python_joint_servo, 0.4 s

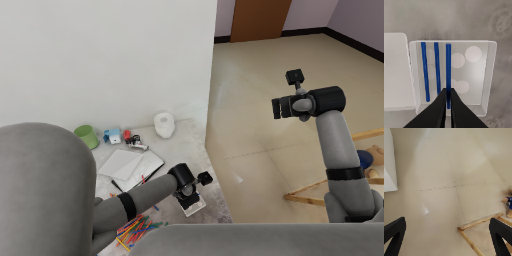R joints -1 20 5 -127 8 76 0, 588 -290 323, 73 -15 -66, 0 -97 23, 89. L joints -9 28 -53 -98 -2 65 -20, 377 68 30, 8 -12 -99, -86 -51 0, 5. Torso joints 484. Base. Camera 65 61 749, 70 -1 -71, -1 -100 1
right.servo_j([-0.025, 0.346, 0.090, -2.224, 0.135, 1.327, -0.004])
right.gripper.move(0.089)
left.servo_j([-0.161, 0.496, -0.920, -1.711, -0.028, 1.136, -0.345])
left.gripper.move(0.005)
torso.move(0.484)
base.move(0.000, 0.000, 0.000)

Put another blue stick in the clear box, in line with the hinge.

left.servo_j([-0.180, 0.434, -0.929, -1.618, -0.055, 1.176, -0.347])
left.gripper.move(0.004)
